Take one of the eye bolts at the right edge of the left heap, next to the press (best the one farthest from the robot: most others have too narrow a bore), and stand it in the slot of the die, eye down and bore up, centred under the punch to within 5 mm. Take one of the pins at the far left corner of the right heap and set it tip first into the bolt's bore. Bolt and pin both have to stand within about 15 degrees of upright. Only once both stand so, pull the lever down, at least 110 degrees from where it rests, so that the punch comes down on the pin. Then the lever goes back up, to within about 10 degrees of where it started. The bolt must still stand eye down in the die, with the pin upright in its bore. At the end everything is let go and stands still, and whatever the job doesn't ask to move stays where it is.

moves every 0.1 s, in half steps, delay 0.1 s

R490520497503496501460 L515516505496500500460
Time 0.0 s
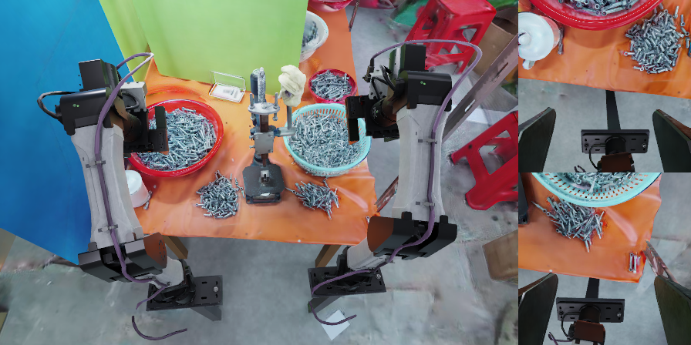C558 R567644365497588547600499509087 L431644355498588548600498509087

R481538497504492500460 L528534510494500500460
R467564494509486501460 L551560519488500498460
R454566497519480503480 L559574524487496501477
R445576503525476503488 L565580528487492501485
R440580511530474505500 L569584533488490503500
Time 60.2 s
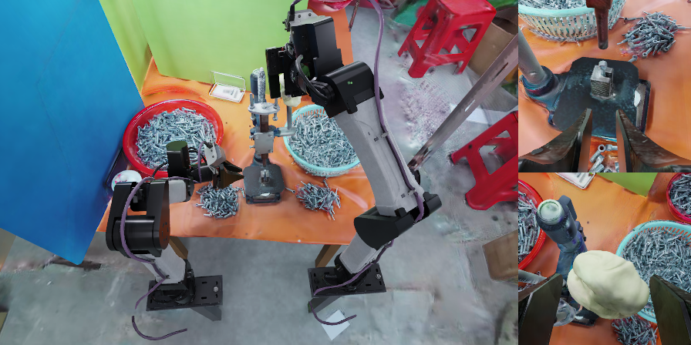C558 R518618388481548586597498523078 L486693370595515528529499404021

R502486499
R501488497
R501490497
R503490497
R503492497
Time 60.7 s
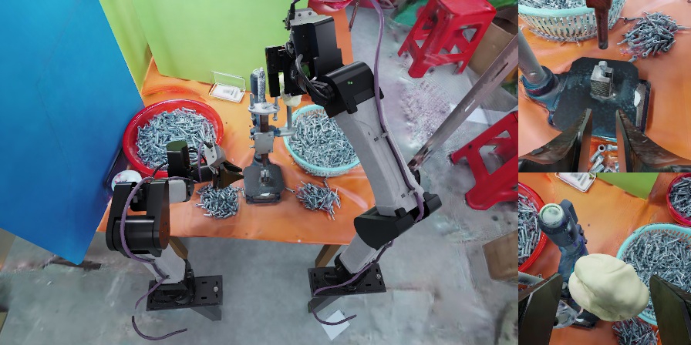C558 R518617389480547586597499523078 L486693370595515528529499404021

R503492497
R503492497
R503492497
R503492497
R501492497
R501494497
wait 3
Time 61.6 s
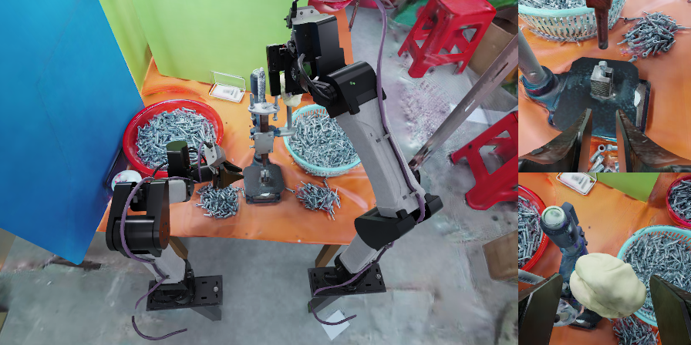C558 R518616388480545587597499523078 L486693370595515528529499404021

R500504500
R500504500497500499460
R500504500497500499460
R500504500497500499460
R500504500499500498460
R500504500497500499460
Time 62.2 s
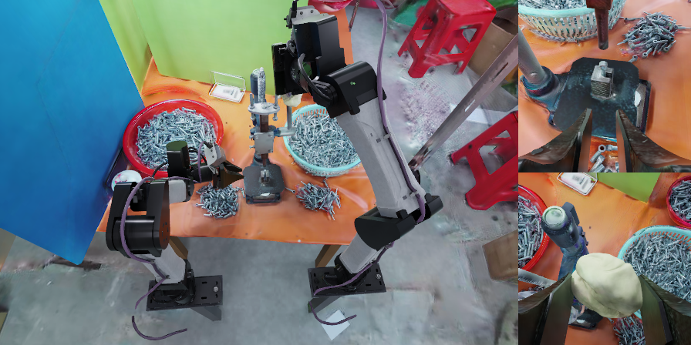C558 R518615388480545587597500523056 L486693370595514528529499404021

R500504500497500499460
R500506500
R503506501497502499490
R505506491497504499490
R510506483497508499490
R517506467498512501490
R528506452500518500490
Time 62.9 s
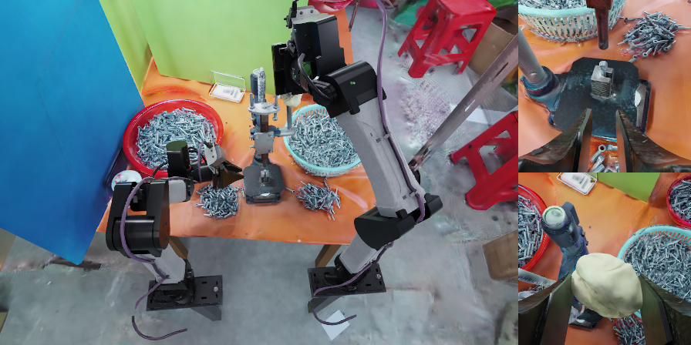C558 R518615388480546587597499522056 L486693370595515528529499404021

R532512425498520501490
R536516406499522503490
R538526401499522503490
R539534398498522501490
R532544403498518501490
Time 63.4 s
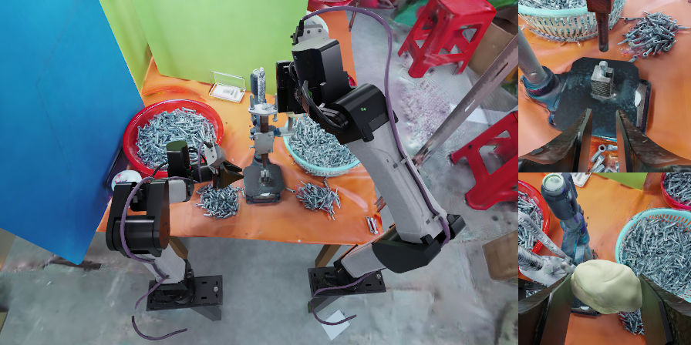C558 R520617374486544589599501515056 L486693370595515528529499404021

R528552409497516499490
R526564414499512498490
R524570419499510498490
R520580425499506498490
R517584435499506498490
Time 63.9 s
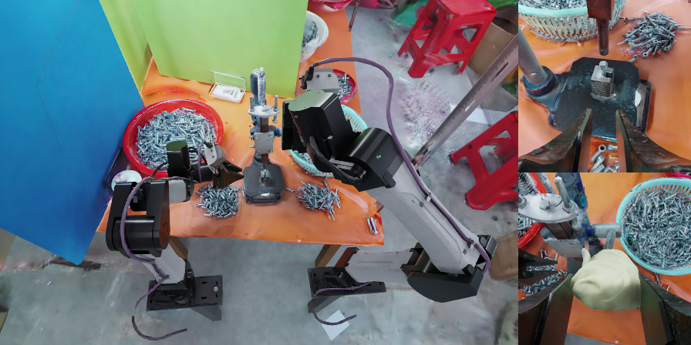C558 R523626356488544589599504511056 L486693370595515528529499404021

R512592444
R508598449499502498490
R501606459497500497490
R497614465495496498490
R489622472491494495490
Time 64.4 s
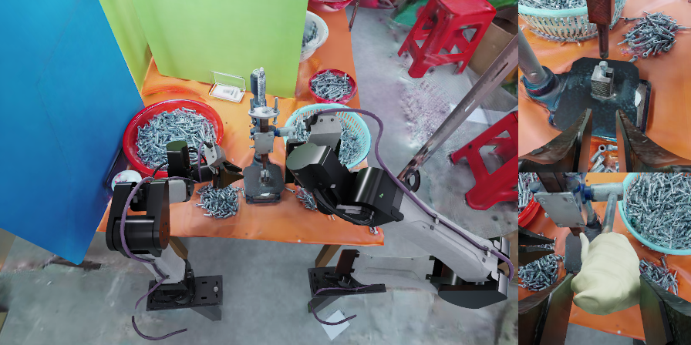C558 R524640345486541590599506512056 L486693370595515528529499404021

R482632477491492493490
R479630491488492492490
R473630502488492492490
R465622516488492498490
R462610528491492506490
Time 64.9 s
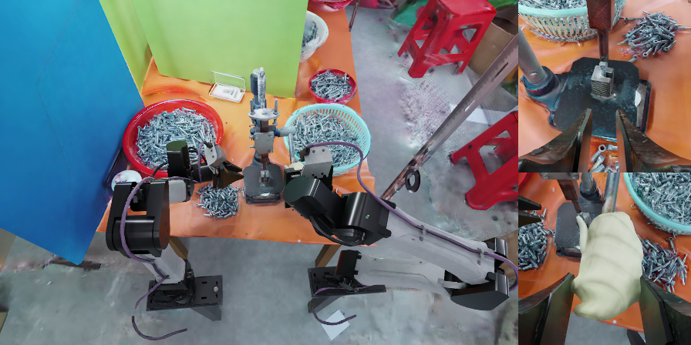C558 R524661341484547587599502517056 L486693370595515528529499404021

R458596541496494510490
R455584550499492513490
R464580560500496511490
R471582568499500507490
R479568565499502507490
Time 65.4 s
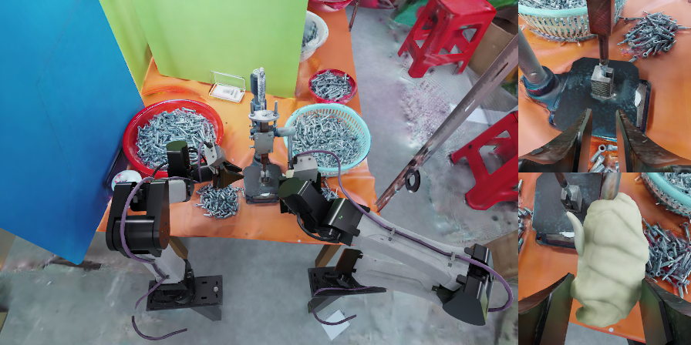C558 R523682347486555582598499518056 L486693370595515528529499404021

R484554558500502506490
R490542545501504504490
R497534536501504504490
R500524526503504503490
R499516520506504504490
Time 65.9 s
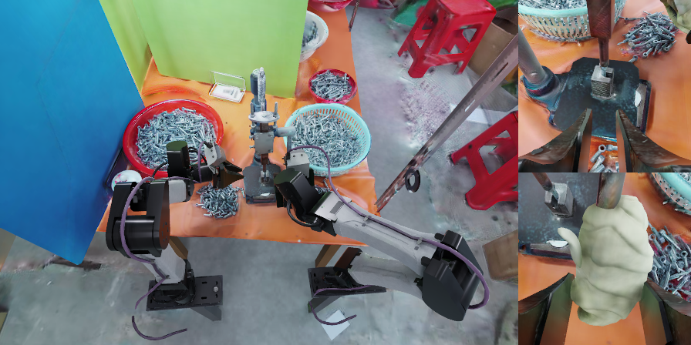C558 R522692354488560579599498516056 L486693370595515528529499404021

R500512517506504504490
R502512514506506504490
R502512514506506504490
R502510514506506504490
R502512514506506504490
R502512514506506504490
R520498490506510498490
R536486466506514493490
R545472452507516491490
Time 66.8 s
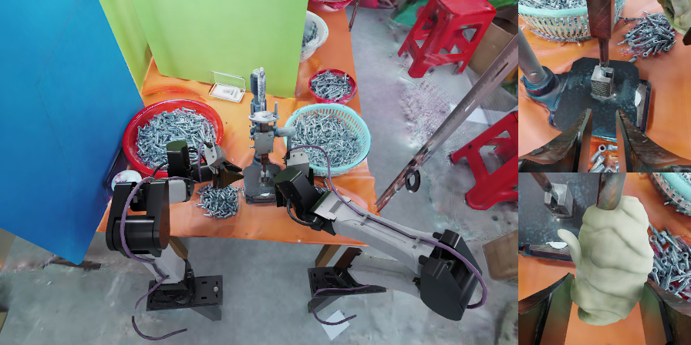C558 R522692354488560579599498517056 L486693370595515528529499404021

R555464448506520487490
R553450451506518487490
R550438454507516486490
R544426459509512490490
R540420465511510489490
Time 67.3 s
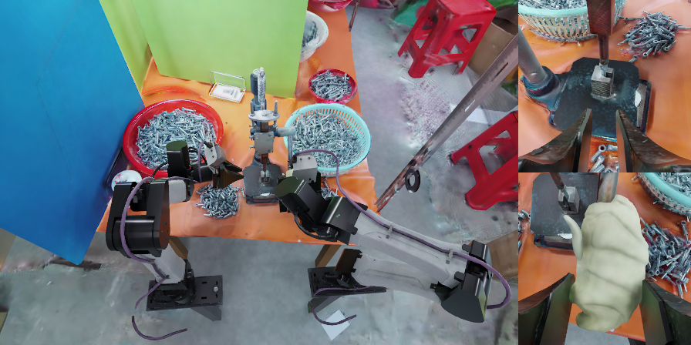C558 R524678346488554583599499515056 L486693370595515528529499404021

R533420474511506489490
R526420479509502490490
R520422485506500489490
R513424488503496486490
R507430497498494484490
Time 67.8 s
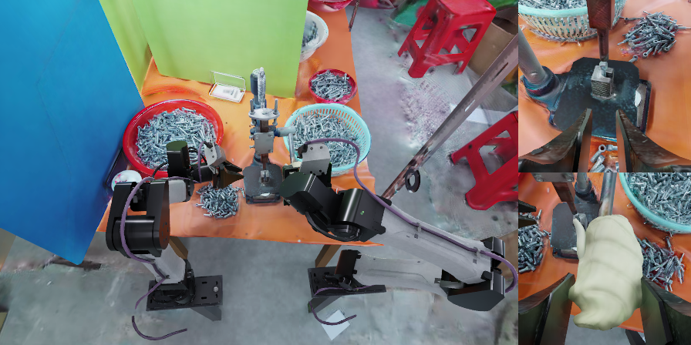C558 R524657343487546588599501514056 L486693370595515528529499404021

R503430501496490484490
R497428510494488490490
R495424515494486491490
R490424523495486493490
R489422532497488497490
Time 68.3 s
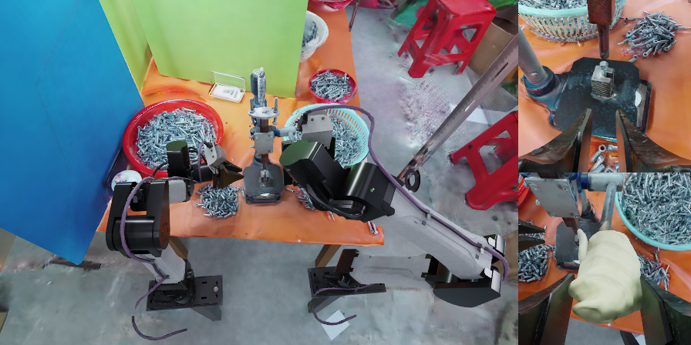C558 R524640347489547587599498514056 L486693370595515528529499404021

R485422543499488498490
R482420552503488501490
R479424565505488502490
R475426572508486503490
R472432580510484503490
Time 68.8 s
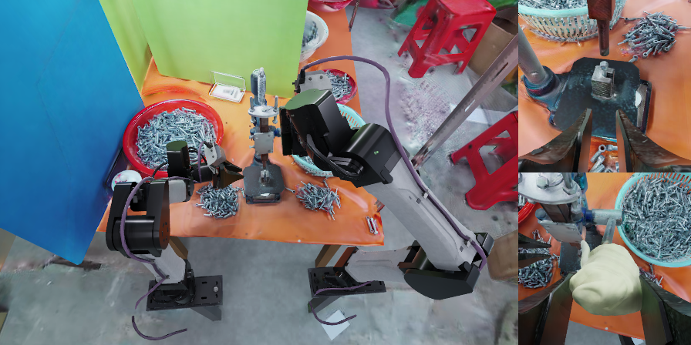C558 R522625359486551585598498518056 L486693370595515528529499404021

R470438587510484504490
R472446595512488504490
R475454603512490502490
R477466598512492502490
R481474592511494500490
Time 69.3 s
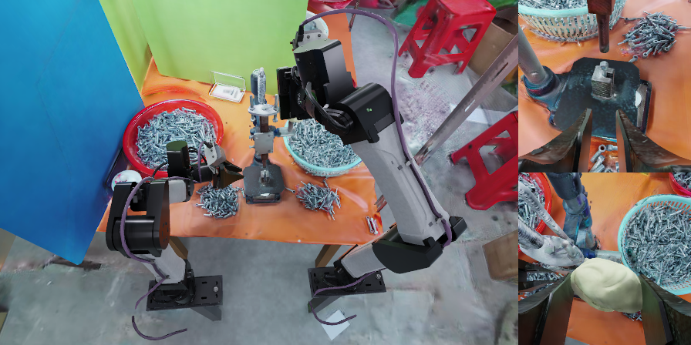C558 R520618373482550585598501521056 L486693370595515528529499404021

R484484573510494498490
R489490563510496498490
R490492545511496496490
R491494536511498496490
R491494532509498496490
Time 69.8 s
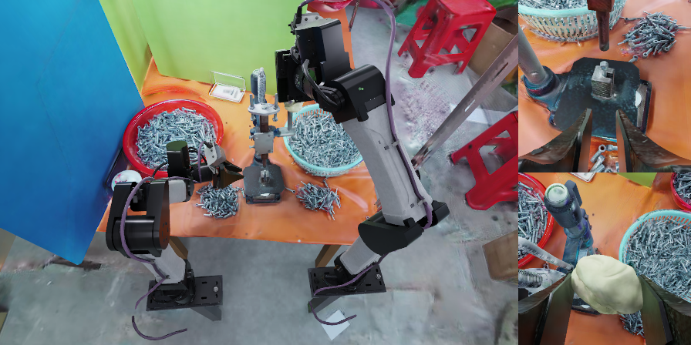C558 R519616382480549585598503522056 L486693370595515528529499404021

R493494531509498496490
R491494532509498496490
R493494531509498496490
R492494529509498496490
R494496522509498494490
R494496513507498495490
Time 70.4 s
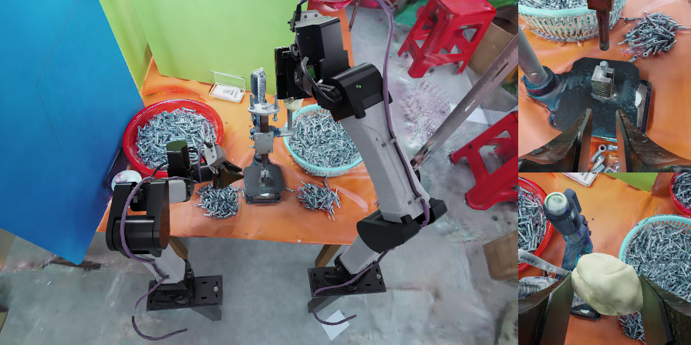C558 R519616384480548585598502522056 L486693370595515528529499404021

R497498508505498496490
R500498504
hold
hold
hold
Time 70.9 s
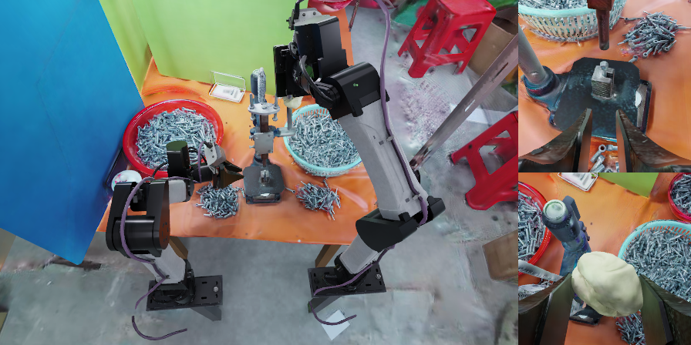C558 R518616386480547586598501522056 L486693370595515528529499404021

hold
R503498497
R502498495
R502498495
R502498495
R502498495
R502498495
R502500495
R502498495
R502500495
R502498495
R502500495500500500517
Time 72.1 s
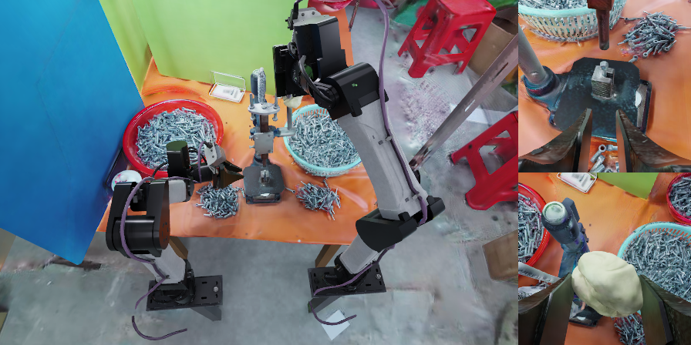C558 R518616387480546587598500522056 L486693370595515528529499404021

R503500497500500500517
R503500497498502501516
R502504495495504509500
R499506492494504511500
R499506492494504511500
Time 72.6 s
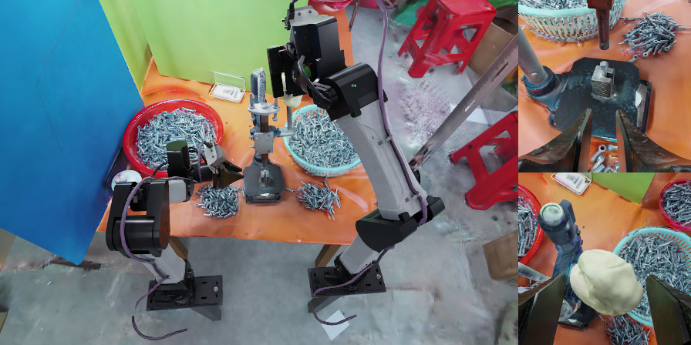C558 R519615387482545588597494523072 L486693370595515528529499404021

R500506494493502509500
R501502480494502507500
R502500467493500505500
R508490441
R517482420
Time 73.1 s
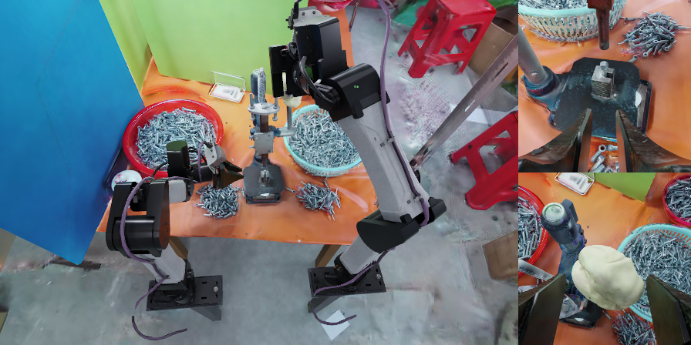C558 R519614385481545587598499521072 L486693370595515528529499404021

R521480414
R526482419
R520496449494502496500
R514510475493504492500
R508522493492504490500
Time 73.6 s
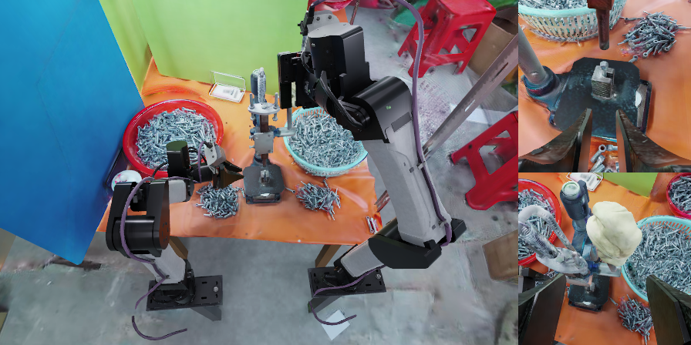C558 R521607371478542588597502523072 L486693370595515528529499404021

R504522499493502492500
R500520500493502494500
R501520502493502494500
R501518502493500494500
R499516503496500495500
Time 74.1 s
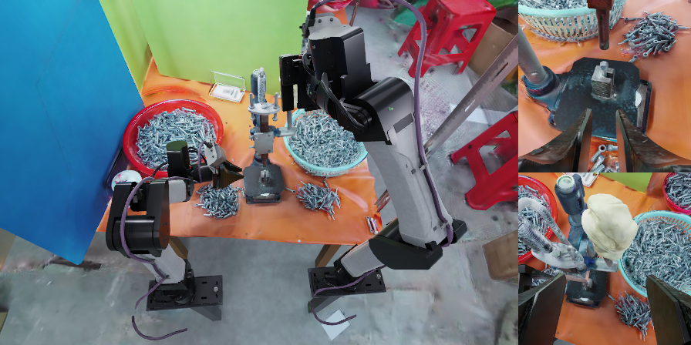C558 R522608370480544587598501522072 L486693370595515528529499404021

R497512503
R496510506
R495510504
R495508504
R495506504
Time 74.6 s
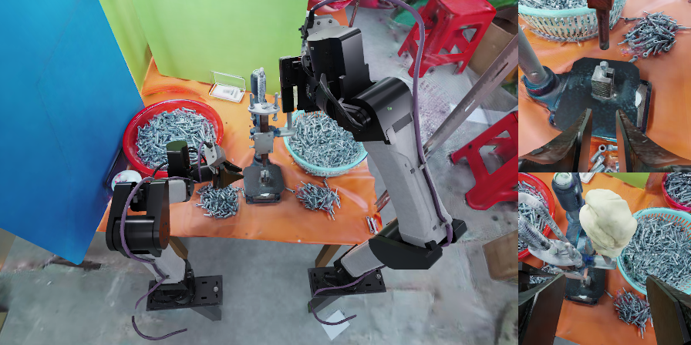C558 R522609370480545587598500522072 L486693370595515528529499404021

hold
hold
hold
hold
hold
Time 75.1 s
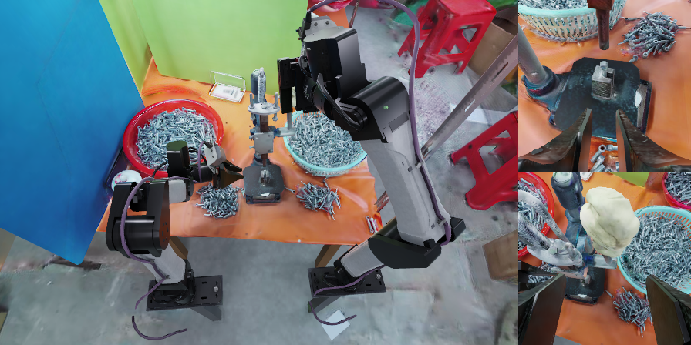C558 R522610370481546587598499522072 L486693370595515528529499404021

hold
hold
hold
hold
hold
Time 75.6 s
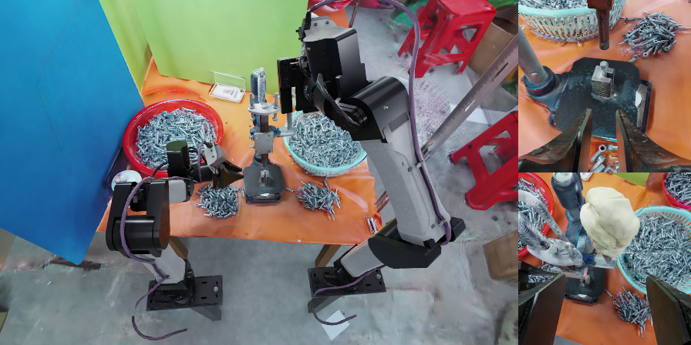C558 R522610370481546587598499522072 L486693370595515528529499404021

hold
hold
hold
hold
hold
